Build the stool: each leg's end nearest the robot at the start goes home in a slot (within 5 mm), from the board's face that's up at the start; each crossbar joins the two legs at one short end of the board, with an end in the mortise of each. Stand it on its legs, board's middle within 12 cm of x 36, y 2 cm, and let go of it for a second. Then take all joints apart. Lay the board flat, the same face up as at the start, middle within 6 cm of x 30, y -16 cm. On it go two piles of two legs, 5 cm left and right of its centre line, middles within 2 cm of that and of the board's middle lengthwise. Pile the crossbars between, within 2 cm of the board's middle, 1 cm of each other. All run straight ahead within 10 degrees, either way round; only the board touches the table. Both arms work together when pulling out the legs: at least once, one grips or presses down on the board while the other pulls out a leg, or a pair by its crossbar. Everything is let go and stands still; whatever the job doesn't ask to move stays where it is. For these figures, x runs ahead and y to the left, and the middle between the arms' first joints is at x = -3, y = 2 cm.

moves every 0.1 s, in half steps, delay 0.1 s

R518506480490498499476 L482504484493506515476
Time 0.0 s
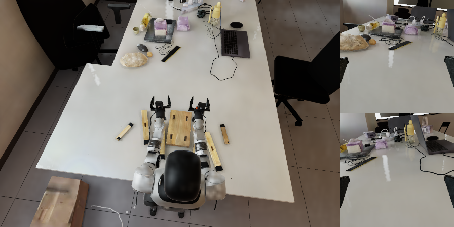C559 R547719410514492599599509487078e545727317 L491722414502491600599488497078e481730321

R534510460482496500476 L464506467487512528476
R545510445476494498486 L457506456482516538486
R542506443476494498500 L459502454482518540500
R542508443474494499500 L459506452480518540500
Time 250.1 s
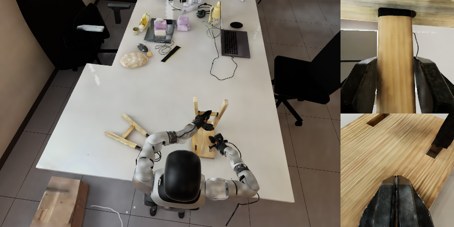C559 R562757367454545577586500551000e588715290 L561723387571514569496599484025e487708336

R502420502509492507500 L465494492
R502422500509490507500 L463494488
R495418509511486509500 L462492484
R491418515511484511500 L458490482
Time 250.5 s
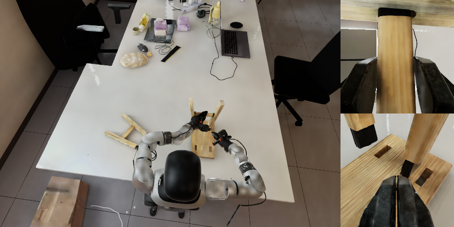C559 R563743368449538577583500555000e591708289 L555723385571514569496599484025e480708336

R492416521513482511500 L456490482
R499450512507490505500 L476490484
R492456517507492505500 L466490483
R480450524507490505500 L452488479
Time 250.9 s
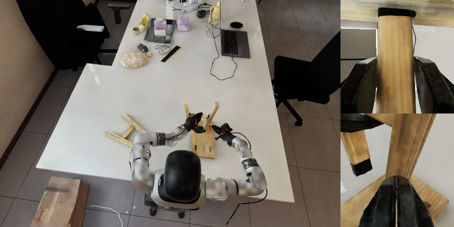C559 R561730371440530574577500563000e592706292 L548723383571515569496599483025e473708336

R471458527507492505500 L455490489
R468480521 L489488487
R467498507498496504500 L516488482502510496490
R464498498500492504500 L526486475501514494490
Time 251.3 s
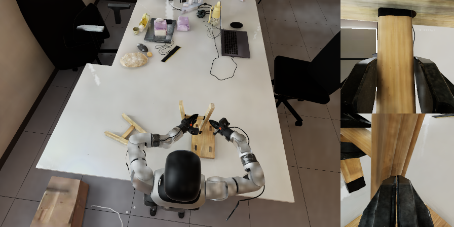C559 R555724376436525573575500566000e591706296 L542722381570515569495598483025e467708335

R461492488503486506500 L540482460499522492490
R454488485503482508500 L553478446499528490490
R456488484503482508500 L551478449501528490490
R458488484503482508500 L549478449501526490490
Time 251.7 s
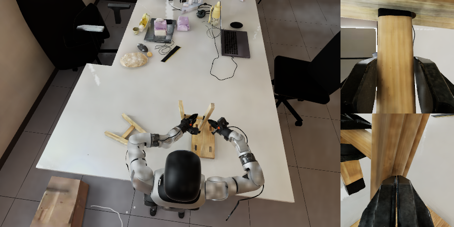C559 R555724376436525573575500566000e591706296 L542722381570515570495598483025e467708335

R471492489503488506500 L535482466501518492490
R483496494500492504500 L522486480501510494490
R483496496500492502500 L522486480499510494490
R494498497500496502500 L513490489500506496490
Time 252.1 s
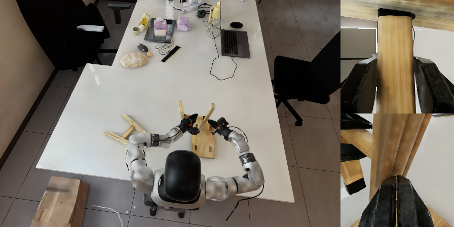C559 R554724376436525572575500566000e591706296 L542722381571515569495598483025e467708335

R504502498500500500500 L506492495502502498490
R510502499500502498500 L500494502502500498490
R516500496 L500492502
R519500494 L502492500
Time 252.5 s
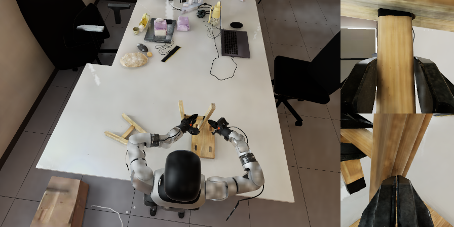C559 R555724375436526572575500567000e591706296 L542722381571515569495598483025e467708335

R521498492e501506490 L500492502
R521496494e501506490 L498492502
R521496494 L498492502
R521500494 L498492502
